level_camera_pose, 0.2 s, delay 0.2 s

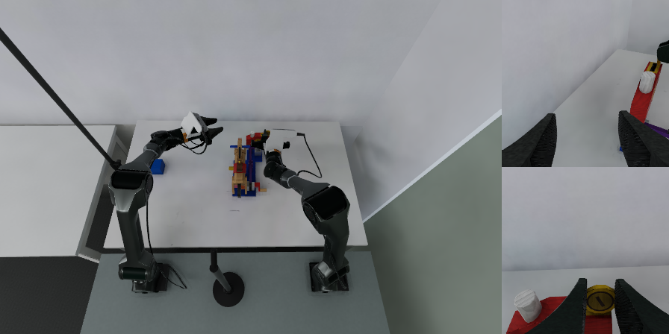R 79 812 619, -7 28 96, 99 11 4, 24. L -123 798 645, 83 23 51, 53 1 -85, 50. Camera 980, 1 87 50, 100 -1 0
R520703405493528596599511504024 L469699411583523551553501415050

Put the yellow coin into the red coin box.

R518700406497522597600509501000
